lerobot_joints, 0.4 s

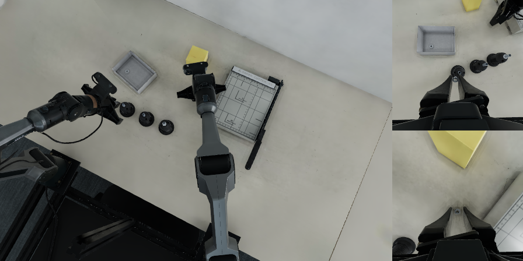R joints 32 140 -116 1 60 -3, 447 -21 19, 14 8 -99, 56 -83 1, 21. L joints -17 79 -34 -5 25 6, 273 209 103, 40 -15 -90, -33 -95 1, 11. Camera 130 -156 1101, 17 8 -98, 43 -90 0
{"right_j1.pos": 32.1, "right_j2.pos": 139.7, "right_j3.pos": -115.9, "right_j4.pos": 1.4, "right_j5.pos": 59.6, "right_j6.pos": -3.2, "right_grip.pos": 21, "left_j1.pos": -17.4, "left_j2.pos": 78.5, "left_j3.pos": -34.3, "left_j4.pos": -4.6, "left_j5.pos": 24.7, "left_j6.pos": 6.1, "left_grip.pos": 12}

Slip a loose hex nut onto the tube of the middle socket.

{"right_j1.pos": 32.5, "right_j2.pos": 140.8, "right_j3.pos": -116.9, "right_j4.pos": 1.2, "right_j5.pos": 60.6, "right_j6.pos": -3.3, "right_grip.pos": 21, "left_j1.pos": -19.4, "left_j2.pos": 79.1, "left_j3.pos": -31.8, "left_j4.pos": -3.2, "left_j5.pos": 21.8, "left_j6.pos": 4.4, "left_grip.pos": 0}
